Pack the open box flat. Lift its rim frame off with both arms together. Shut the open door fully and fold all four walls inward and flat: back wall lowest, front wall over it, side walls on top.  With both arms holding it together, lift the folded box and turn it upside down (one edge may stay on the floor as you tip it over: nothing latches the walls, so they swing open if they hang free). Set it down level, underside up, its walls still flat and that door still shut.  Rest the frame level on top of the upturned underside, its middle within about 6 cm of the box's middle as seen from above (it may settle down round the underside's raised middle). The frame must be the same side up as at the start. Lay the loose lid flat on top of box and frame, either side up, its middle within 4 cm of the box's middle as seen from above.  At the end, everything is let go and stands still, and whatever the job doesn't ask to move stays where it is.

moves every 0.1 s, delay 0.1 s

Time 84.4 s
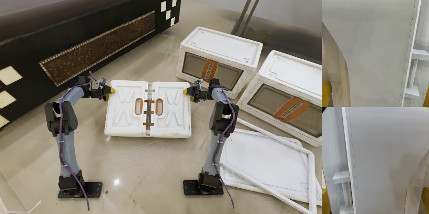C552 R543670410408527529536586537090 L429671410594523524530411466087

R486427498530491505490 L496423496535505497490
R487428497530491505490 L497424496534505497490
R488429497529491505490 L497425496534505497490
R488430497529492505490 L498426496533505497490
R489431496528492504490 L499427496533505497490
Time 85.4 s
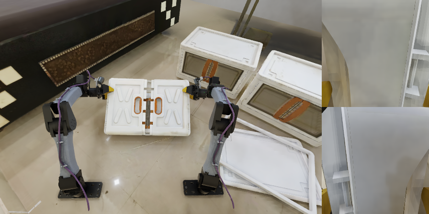C552 R542666411407524529535583543089 L428668410594520526530414460087

R489433494527492504490 L499428494532505498490
R490434494527492504490 L499429495531505498490
R490434494527492504490 L499429495531505498490
R490434494527492504490 L499429495531505498490
R490434494527492504490 L499429494531505498490
R490434494527492504490 L499429495531505498490
R488429495530491504490 L496424494534505498490
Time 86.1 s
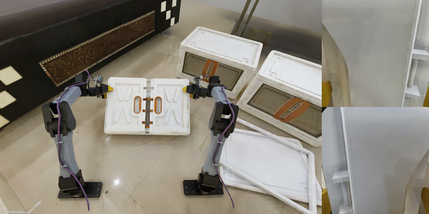C552 R541663412407522529534581548089 L427665410595519526529416454087

R486430496530491504490 L494424493534504498490
R486435496528491504490 L493427492532504498490
R487440495524491504490 L494432491529503499490
R489445494522491504490 L495436490526503499490
R492447492521492503490 L498437490525503501490
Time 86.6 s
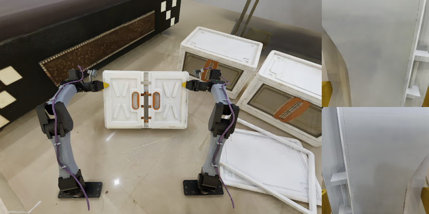C552 R538650414405515529532563571088 L424653411595511528528433431086

R494449491521492503490 L501437490526503502490
R495451490522493502490 L502439491526503503490
R495453490521494501490 L502443490525502503490
R495456489521494500490 L502446490525502503490
R496458489520495499490 L502449490525501503490
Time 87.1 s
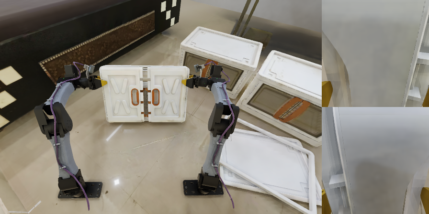C552 R538643415404511528529546584088 L423646412596508528528450418086

R496460489522495498490 L502449491527501504490
R496459490525495497490 L503449491529501505490
R496462490526495497490 L503451489530500505490
R496464489527496496490 L503453488531500506490
R496467487528496496490 L503456486532499506490
